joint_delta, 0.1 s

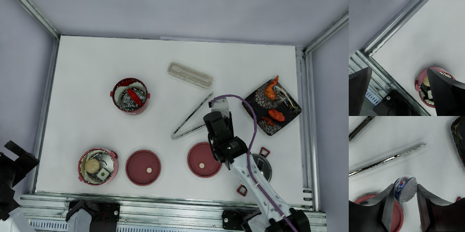R joints 29 95 66 -30 21 12, 356 -168 111, 60 -9 -80, 13 -97 20, 36. L joints 46 61 72 -62 0 0, 170 488 256, 44 46 -77, 72 -69 0, 89. Camera 197 -1 1009, 21 1 -98, 6 -100 0

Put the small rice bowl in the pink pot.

R561483505504517508464 L500500500500500500501
